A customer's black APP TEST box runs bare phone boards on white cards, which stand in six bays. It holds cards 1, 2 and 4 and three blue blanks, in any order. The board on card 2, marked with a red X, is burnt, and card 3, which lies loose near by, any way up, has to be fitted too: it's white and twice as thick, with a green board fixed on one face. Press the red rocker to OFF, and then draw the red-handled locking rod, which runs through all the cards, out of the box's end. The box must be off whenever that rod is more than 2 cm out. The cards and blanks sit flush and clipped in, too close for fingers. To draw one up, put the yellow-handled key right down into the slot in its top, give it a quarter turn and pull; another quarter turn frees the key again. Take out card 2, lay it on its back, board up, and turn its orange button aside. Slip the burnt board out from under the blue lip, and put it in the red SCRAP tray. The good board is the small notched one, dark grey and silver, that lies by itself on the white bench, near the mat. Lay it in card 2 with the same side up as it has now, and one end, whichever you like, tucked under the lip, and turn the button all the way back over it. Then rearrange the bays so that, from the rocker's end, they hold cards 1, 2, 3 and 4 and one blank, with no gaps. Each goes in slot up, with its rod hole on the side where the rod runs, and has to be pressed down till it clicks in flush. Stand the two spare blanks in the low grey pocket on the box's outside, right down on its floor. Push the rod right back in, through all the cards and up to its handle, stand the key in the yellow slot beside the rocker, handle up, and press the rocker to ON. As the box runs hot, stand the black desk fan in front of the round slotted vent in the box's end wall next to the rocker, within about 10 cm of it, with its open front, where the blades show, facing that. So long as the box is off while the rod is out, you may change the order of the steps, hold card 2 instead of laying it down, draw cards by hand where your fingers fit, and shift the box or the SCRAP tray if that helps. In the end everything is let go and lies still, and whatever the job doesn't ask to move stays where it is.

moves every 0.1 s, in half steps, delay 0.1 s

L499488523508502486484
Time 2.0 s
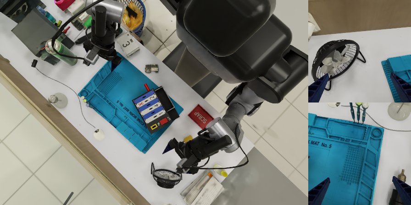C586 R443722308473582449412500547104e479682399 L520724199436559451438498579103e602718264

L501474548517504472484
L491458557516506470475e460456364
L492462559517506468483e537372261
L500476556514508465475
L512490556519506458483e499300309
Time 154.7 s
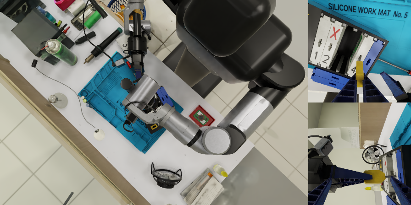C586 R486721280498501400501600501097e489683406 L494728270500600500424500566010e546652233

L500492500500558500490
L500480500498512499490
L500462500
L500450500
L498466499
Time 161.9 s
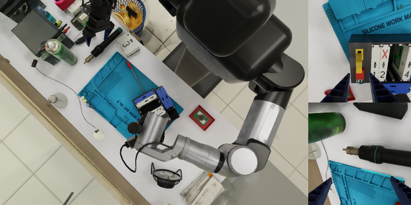C586 R433735342462583460564555553097e491637416 L503723239500600499451501587033e562647220

R537492527525510475500e480454475
R544492524525508475500e478460474
R551492518522506476500e478466474
R555494513521506478500e478472474
R558496512519504478500e478478474
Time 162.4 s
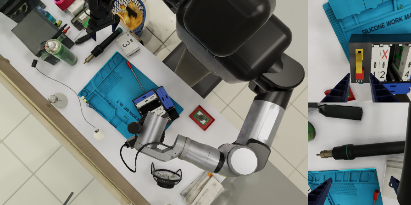C586 R444733349479596483578527556097e485626410 L503723239500600499451501587033e562647220

R557494509517502479500e479482477
R550494509516500481500e482488480
R545494505513500484500e483492483
R535494503511500487500e488494487
R526496504508500490500e491496490
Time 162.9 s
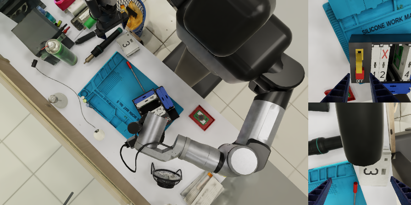C586 R456732351495600496582506556097e481623405 L503723239500600499451501587033e562647220

R516498502504500495500e496498494
R507498503e501498498
R502500501
hold
hold
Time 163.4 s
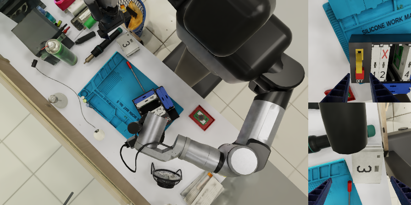C586 R460732352500600500582500557097e480622404 L503723239500600499451501587033e562647220

hold
R504512500
R506522500
R513528501
R512528502
R512530502
R512530502
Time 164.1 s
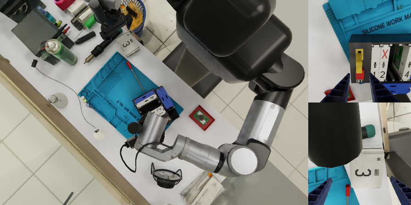C586 R461737352499600500582501557097e477623402 L503723239500600499451501587033e562647220

R510524502
R511524500501500498506
R509528499500500500506
R508530501
R509528504
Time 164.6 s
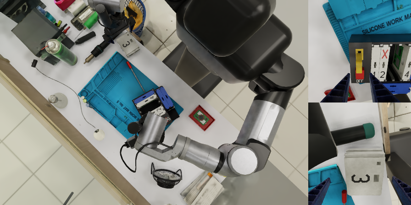C586 R463744352499600500582501557102e474626400 L503723239500600499451501587033e562647220

R509528504
R507528503
R506530502
R502530501
R501528503
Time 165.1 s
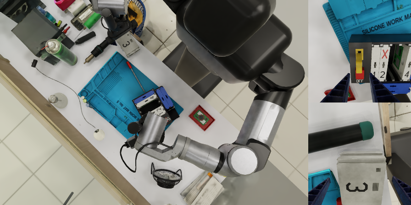C586 R465751352499600500582501557102e470629397 L503723239500600499451501587033e562647220

R501524503
R499514502
R499514502
R499516502
R501516503
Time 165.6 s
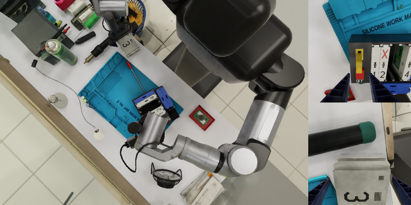C586 R465756352499600500582501557102e467631395 L503723239500600499451501587033e562647220

R499508502500502500463
R499504502500502500463
R497502501500500500476
R499502502500500500487
R499502502500500500487
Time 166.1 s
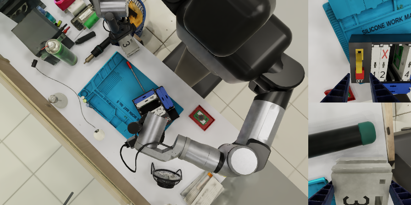C586 R465757352500600500583501556080e467632395 L503723239500600499451501587033e562647220

R499502502500500500487
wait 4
R499490502
R499478502
R496468499
R498468495
R497468497
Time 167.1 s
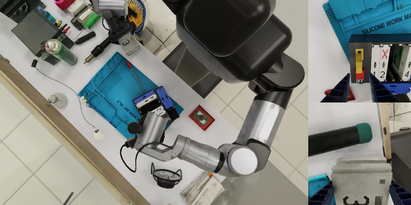C586 R465753353500600500583500556080e469630396 L503723239500600499451501587033e562647220

R497480497
R497492497
hold
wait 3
R502494488497504497490 L499494504502500501505
R506488479494510493490 L499488508503498503505
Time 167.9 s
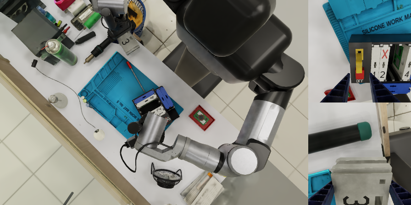C586 R465750352501600499583500556080e471628398 L503723239500600499451501587034e562647220

R504486474492512493490 L498484510502498505500
R504488474491512495490 L495484513502498505500
R504488474491512495490 L495486513502498505500
R506486474492512493490 L496486511502498505505
R504486474492512493490 L496484511502498505505
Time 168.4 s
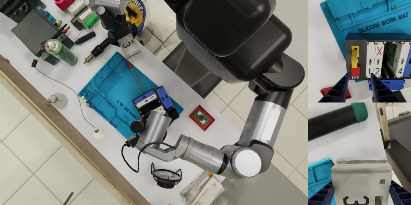C586 R468747346507599493588497547080e471628398 L503720241497600501449497586039e564646219

R502486473494512493490 L495484513502496505500
R504488474494512493490 L495484513504496506500
R506488474492512493490 L496486511
R506488474492512493490 L496486511503498503505
R503486475494512493490 L495484513502498505505
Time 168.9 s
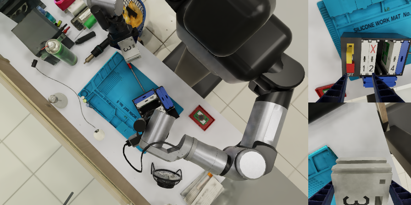C586 R470744340514598486592493538080e471627398 L502717244494600504447494584043e565645218

R504486474495512492490 L496484511502498505500
R504486474493512491490 L496484511502498505500
R504488474495510492490 L496486511502498505500
R504488474495512492490 L495484513502498505505
R506488472495512492490 L495484513503498503505
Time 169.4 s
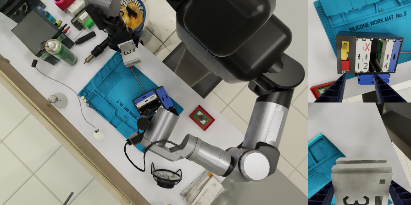C586 R472740333520596479595486528080e471627398 L502713246490599505445490583047e567643217

R506488474493510491490 L495484513505498504500
R506486472493510491490 L496484511504496506500
R504488474495512492490 L496486511502496505500
R506488472495512490490 L498486512502498505505
R506488472495512490490 L495484513502498505505
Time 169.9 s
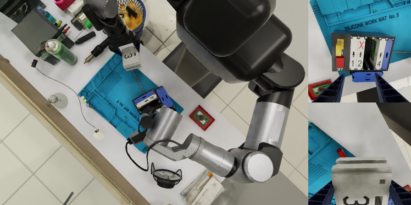C586 R475737327526593473596479519080e471628398 L501710249486599508443486581052e568642217

R506486472495510490490 L496484511503498503500
R506486472495510490490 L495484513503498503500
R506488474495510492490 L496484511502498505500
R506488474495510490490 L496484511504498506505
R506488472495510490490 L496486511504498506505
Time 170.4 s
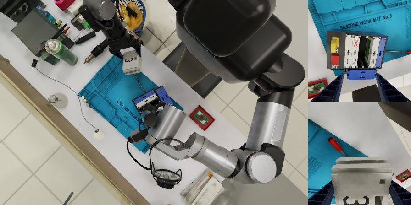C586 R477733321532589466595470511080e470628396 L501706252483598510442482579056e569641216

R506488472495510490490 L496486511502496505500
R506486472496512488490 L497486514503498503500
R506488474495510490490 L497484514503498503500
R506488474497510490490 L496484511502498505505
R506488472498510489490 L496484511502498505505
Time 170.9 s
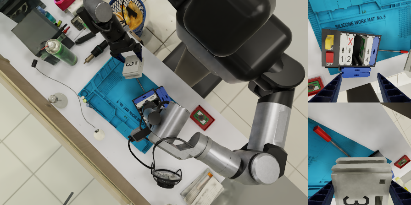C586 R480730314537584460592461504080e468629395 L500703254480597512440478577060e570640216

R506486472496510488490 L496484511505498504500
R506486474496510488490 L495484513505498504500
R506488474496510488490 L496486511502496505500
R506488472498510489490 L498486512502498505505
R506488472498508489490 L496484511502498505505
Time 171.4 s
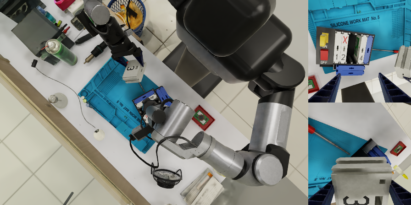C586 R482727308543578455587450497080e466630393 L500700257476596514439474575065e571639216

R506486472496508488490 L496484511503498503500
R506486474496510488490 L495484513503498503500
R508488475498510489490 L496486511504498506500
R508490475498508489490 L496486511504498506505
R508488475499508487490 L498486512503496503505
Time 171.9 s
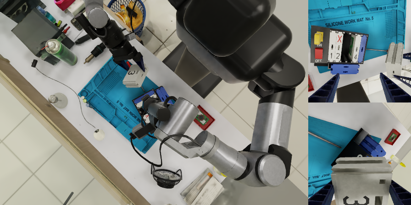C586 R484723302547572449580441491080e465632391 L499696260472595516439470573069e572638215

R506488474499508487490 L498486512503498503500
R508488473499508487490 L496484511504498506500
R508488475499508487490 L496486511504498506500
R508488475499508487490 L498490512
R508488475499508487490 L498492512503498503500
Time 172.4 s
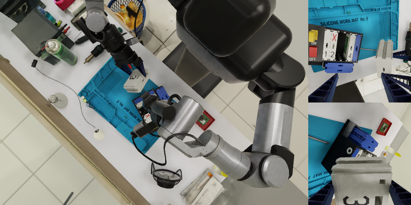C586 R487719295552565445572431487080e463633389 L498693262469593518438466571072e573637215

R508488475497508486490 L496492511
R506488474499508487490 L496492509503498503500e496508499
R505490476499508487490 L495492509e496510499
R508488475499508487490 L496498509501498503505
R507490477499506487490 L495502509501498503505
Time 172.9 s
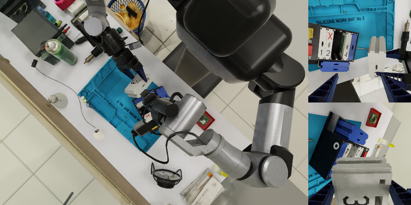C586 R489716289556557440561423483080e461635386 L498691264467592519437463568073e573638215

R507490477499506487490 L495502509
R506492479501506487490 L495502507
R505492481500504489490 L495502507
R505492482499504491490e496518500 L493502506502500501500
R504494489500502494490e499518504 L493502506
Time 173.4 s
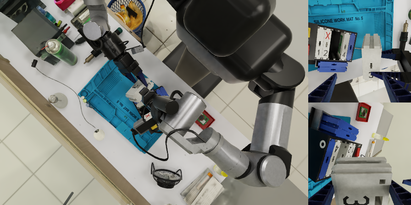C586 R491713284559551437552417481080e459637384 L497692266466592519437462568077e572639215

R504494489500502494490 L494502504
R504494489498502493490 L497502503501498503500
R504496489498504493490 L497500503
R504496491500502494490 L499502504
R502496490500502494490 L497500503
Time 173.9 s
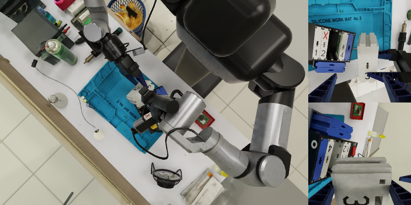C586 R492712281560547436547414480080e458640384 L496692267465592520437461567077e572639215

R502494490 L496500505
R504496491500502496490 L497502503
R504496491 L497502503
R503496493500502496490 L497500503
R501496492 L497500503
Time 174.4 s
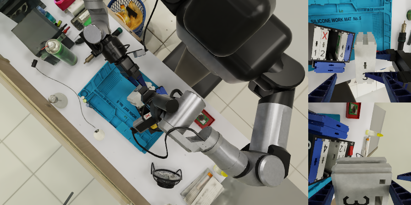C586 R493711280561545435544412479080e458641383 L496692267465592520437461567077e572639215

R503498493500502496490 L497500503501500503500
R501498492 L495500502
R501498492500502496490 L497502501
R501498492 L497500501
R501498492500502496490 L499500504
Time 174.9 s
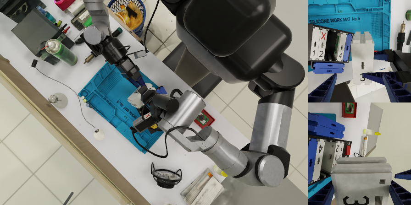C586 R493710278562543434540411479080e458642382 L496693268464591520437461567077e572639215

R501496492 L497500503
R500498494500502496490 L497500503
R500498496
hold
hold
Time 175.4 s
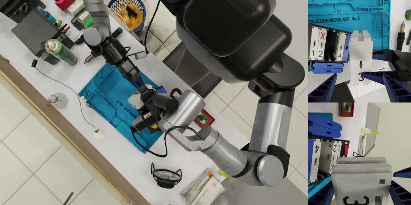C586 R493709277562541433537410479080e457643382 L495693268464591520437460567077e571640215

hold
L492516503500500500493
L486528508500500500493
L490532509501500498495
L492524505
L492520503
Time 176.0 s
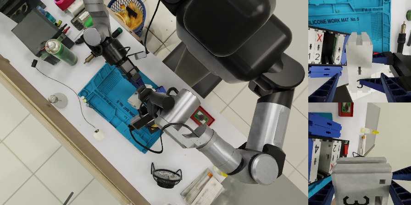C586 R493709277562541433537410479080e457643381 L493697269464591520437460567070e569641216

L495516502
L495514502
L495512502
L497512503500502500500
L497514503
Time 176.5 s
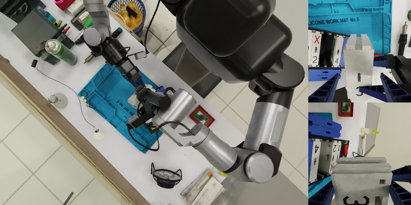C586 R493709277562541433537410479080e457643381 L491700270464591520437460567070e568643217

L497512503
L497506501
hold
hold
hold
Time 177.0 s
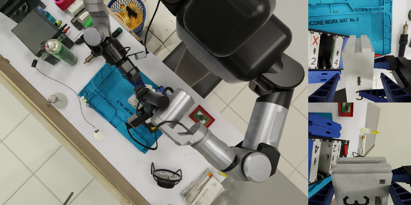C586 R493709277562541433537410479080e457643381 L491702270464591520438460567070e567644217

hold
L502502501501500498460
L502500501501500498460
L503500499500500500472
L500500500500500500487
L500500500500500500487
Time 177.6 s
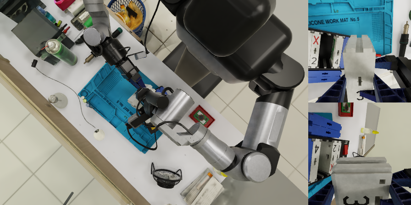C586 R493709277562541433537410479080e457643381 L491702270464591520437461567043e567644217

L500500500500500500487
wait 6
R500500500500500500524
R500500500500500500524
R502502501500500500518
hold
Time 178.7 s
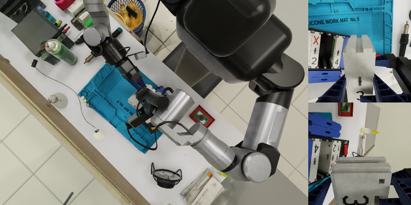C586 R493709276562541433537409479101e457643381 L491702270464591520437461567043e567644217

hold
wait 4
R493496506
R487492512
R481490516
R482492514
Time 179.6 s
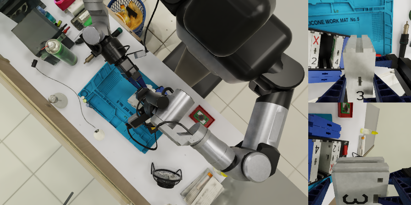C586 R493708278563541433537409479102e458642382 L491702270464591520437461567043e567644217

R484492513
R485492511
R486494508
R488496508
R488494508
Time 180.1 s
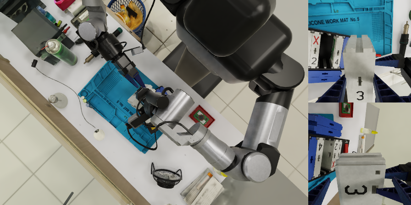C586 R490707281562541433537409479102e459640384 L491702270464591520437461567043e567644217

R488494508
R489496506
R489496506
R489496506
R492496505
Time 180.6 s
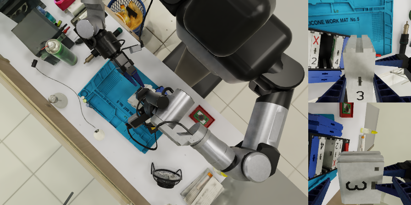C586 R489706282562541433537409479102e459639385 L491702270464591520438461567043e567644217

R492496505
R492496505
R492496505
R492496505
R492496505
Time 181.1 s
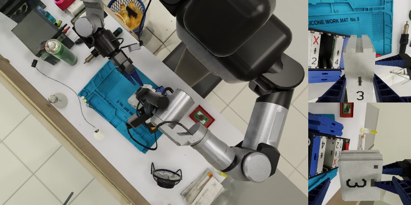C586 R488705284562541433537409479102e460638386 L491702270464591520438461567043e567644217

R490496505
R490496505
R491496507
R492496505
R493498502
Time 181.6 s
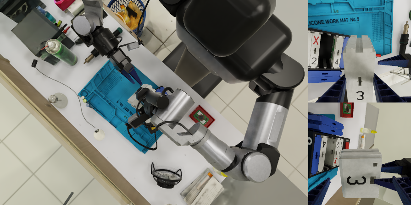C586 R486704285562541433537409479102e460638387 L491702270464591520438461567043e567644217

R496498500
hold
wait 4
R499502504501498503500e500498500
R498506510502496505500e502494501
R496510520502494511500e505488504
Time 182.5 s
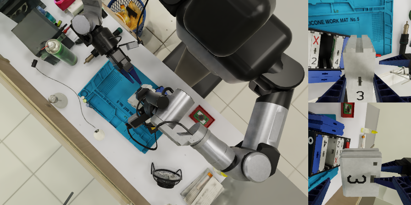C586 R486704286562542434538410479102e461637387 L491702270464591520438461567043e567644217

R494516532504490519500e508482507
R492520544506486524500e511480511
R489522551507484526500e514478514
R483524560506482528500e519476518
R478526569507480531500e521476523
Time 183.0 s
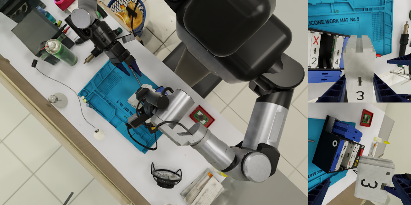C586 R483709296560557443557420481102e464632390 L491702270464591520438461567043e567644217

R473528575508482533500e526478527
R469530580508482535500e530484533
R467532584508480533500e532494538
R468532582508480533500e533506541
R470534578507482531500e534516545
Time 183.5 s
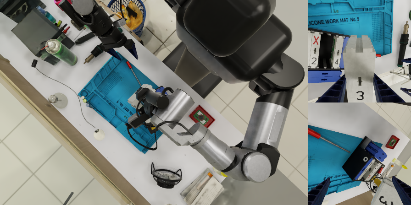C586 R474718317547578458582444487102e471629398 L491702270464591520438461567043e567644217

R474536573506482528500e533526543
R477542564504480527500e530536539
R483546554503480525500e527546536
R490550541503478520500e521556530
R496552526502478518500e515564523
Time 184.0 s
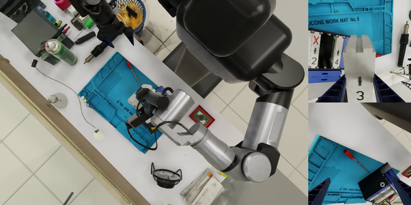C586 R467729335531590470595468500102e479637408 L491702270464591520438461567043e567644217

R500554511500476517500e511570517
R505554498498474516500e505572508
R507552481496472516500e500572500
R509548471496472516500e495572492
R510544463495472513500e491568484
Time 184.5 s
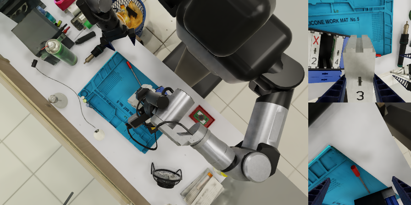C586 R466743337522595476596483522102e480655411 L491702270464591520438461567043e567644217

R510538457495474513500e489562479
R507534454495476513500e486556475
R510526452496476511500e485548473
R508520456496478511500e487540473
R508514462496482509500e490532477
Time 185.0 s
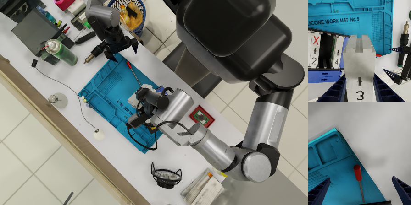C586 R467751328515596477591495540102e478668406 L491702270464591520438461567043e567644217

R508510473498488506500e492522482
R505504482499492504500e494512489
R503502493e498506495
hold
hold
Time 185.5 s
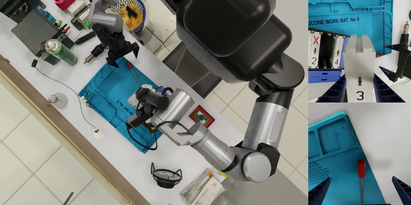C586 R468753322512596477587500549102e477673402 L491702270464591520438461567043e567644217

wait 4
L507518492491508490490
L515538482484514481490
L516548476481516478490
L516546474481516478490
L510526487488508487490
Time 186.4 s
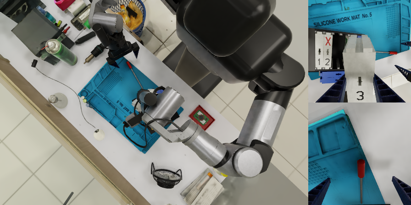C586 R468754322513596477587500549102e477673402 L493709267476596514440474576043e562644220

L507522488490508487490
L508528484488512482490
L509524488489510485490
L505518491493506491490
L503518493495506492490
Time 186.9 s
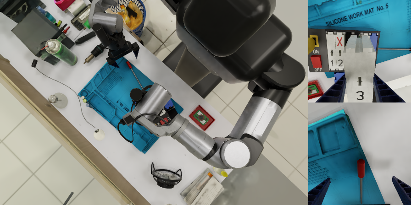C586 R468754322513596477587500549102e477673402 L496716264491599505446490584043e555645225

L503520493495506492490
L502514494494504493490
L502512494496502494490
L502512494496504494490
L503512493496504494490
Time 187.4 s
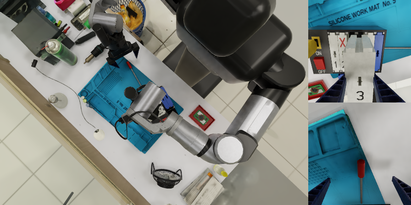C586 R468754322513596477587500549102e477673402 L497720263497600502450497586043e552646228

L502512494496504494490
L500506496
L501502496
hold
hold
